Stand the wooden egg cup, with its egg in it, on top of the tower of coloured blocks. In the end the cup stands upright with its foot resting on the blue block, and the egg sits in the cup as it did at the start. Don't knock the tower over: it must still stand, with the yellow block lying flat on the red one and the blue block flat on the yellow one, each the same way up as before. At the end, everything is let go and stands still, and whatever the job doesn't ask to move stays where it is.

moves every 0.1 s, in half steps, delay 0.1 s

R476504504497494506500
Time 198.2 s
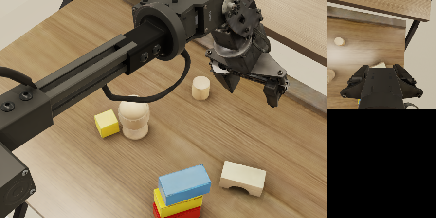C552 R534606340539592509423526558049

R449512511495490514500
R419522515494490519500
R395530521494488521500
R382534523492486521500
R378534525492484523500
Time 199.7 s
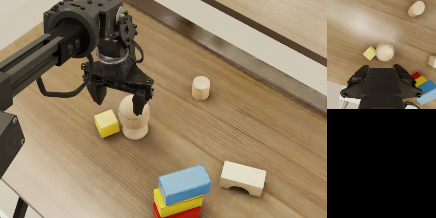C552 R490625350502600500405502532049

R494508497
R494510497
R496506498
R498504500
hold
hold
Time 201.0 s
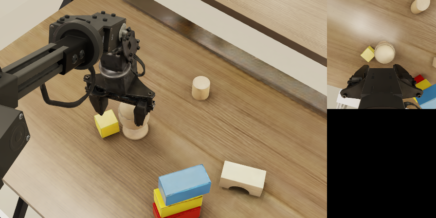C552 R490631349501600500405501532049

R513524509500500498500
R511518515
R508512517
R507508513498500500500
R507502511496500500500
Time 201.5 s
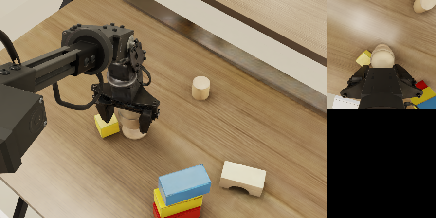C552 R491637351500600498405501532049

R505500506
hold
R502496500
R502496500
hold
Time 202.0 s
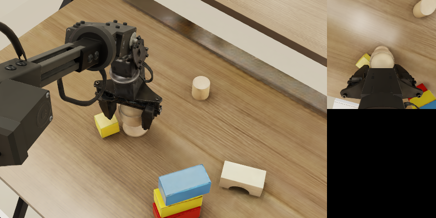C552 R492637352500600498405501532049

hold
hold
hold
R504500502
R507500505
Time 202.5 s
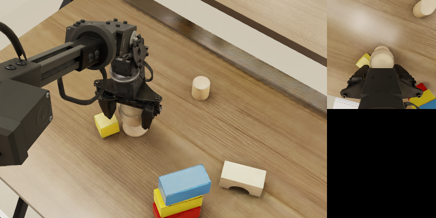C552 R492637352500600498405501532049

R504502502500500500483
R504502500500500500483
R502500500500500500486
R502502500500500500486
R500502500500500500486
R502480498
R506460495502500498490
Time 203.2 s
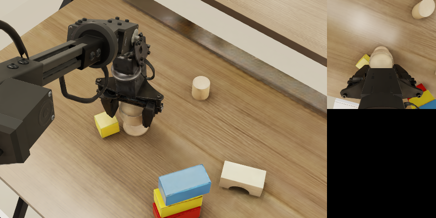C552 R492637352500600497405501533046

R512434481504508498490
R519418466506516495490
R529408443508522495490
R533412425504526498490
R539418414504530496490
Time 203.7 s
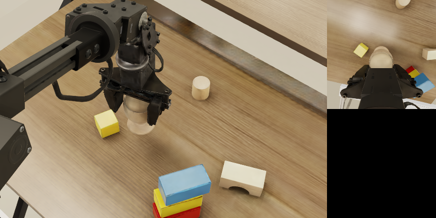C552 R496622344499600495409501542046

R538430408504530496490
R538446410506532495490
R537460414504534498490
R532482427504530496490
R529496441505528493490
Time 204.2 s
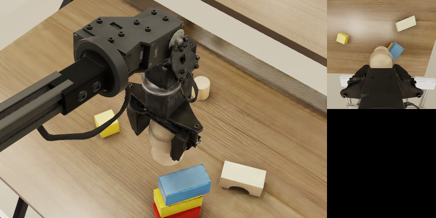C552 R505610323498600496423501564046

R519508462504522496490
R510516481504518496490
R505512491502510498490
R502500496
hold
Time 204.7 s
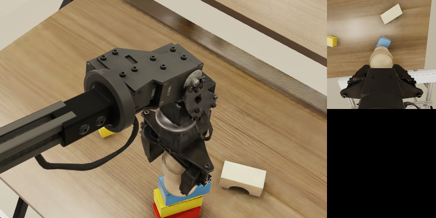C552 R507613316498600496432501573046

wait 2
R503502510
R508504519502498496490
R503512516
R499518506498498502490
R496514502
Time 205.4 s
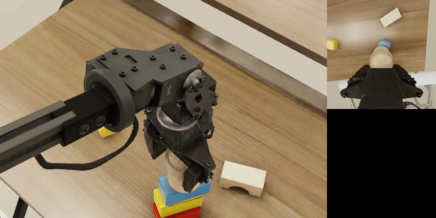C552 R508613317500600498433501574046

R500512504
R498508502500498500514
R496506502
R498504502
R498504504
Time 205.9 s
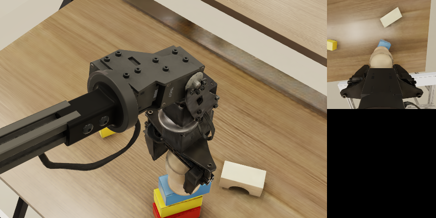C552 R508614317499600498433501574048

R500504502
R498502502
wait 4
R496492498
R493484495
R489468489
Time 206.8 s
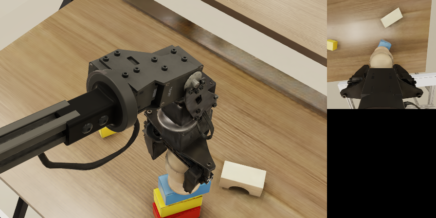C552 R508614317500600498432501574048

R487454487
R487442487
R489434491
R493446493
R495460492
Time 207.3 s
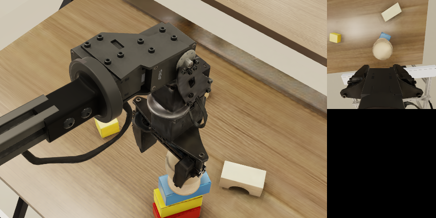C552 R505605315497600496432501573048

R497476494
R498486496
R498490496
R498492496
R500492496
R500490496
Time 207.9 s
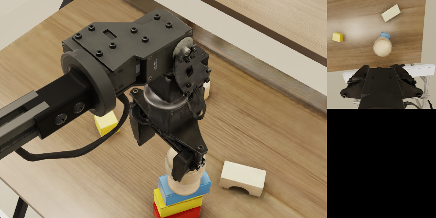C552 R505602315498600497432501573048

R500492498
R500496498
hold
hold
hold
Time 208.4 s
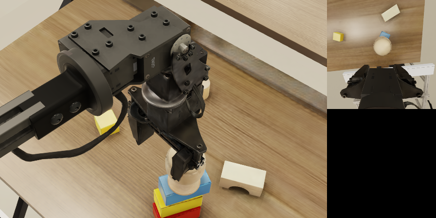C552 R505601314498600497432501573048

hold
hold
hold
hold
hold
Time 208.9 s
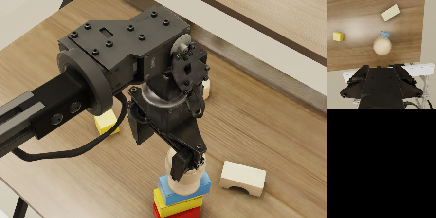C552 R505601314498600497432501573048

hold
hold
hold
hold
hold
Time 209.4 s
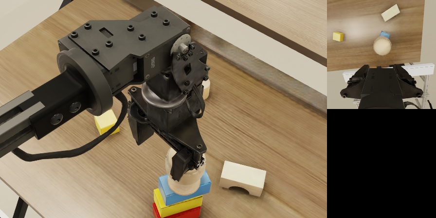C552 R505601314498600497432501573048

done
